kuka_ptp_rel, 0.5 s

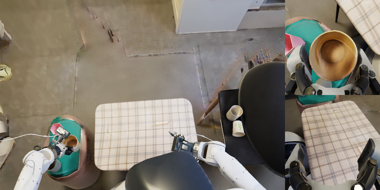R joints -108 -37 70 -115 -65 -35 6, 306 -85 209, 34 87 -37, 94 -34 6, 108. L joints 101 -30 -69 -79 50 -32 -8, 369 423 105, 53 -40 -75, -59 -81 1, 94. Camera 58 41 1375, 41 -2 -91, -7 -100 -1

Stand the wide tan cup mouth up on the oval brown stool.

R: GRIP(108.8)
L: PTP_REL {A1 -2.22, A2 -2.87, A3 -1.25, A4 7.41, A5 2.11, A6 -2.43, A7 0.95}
L: GRIP(92.5)
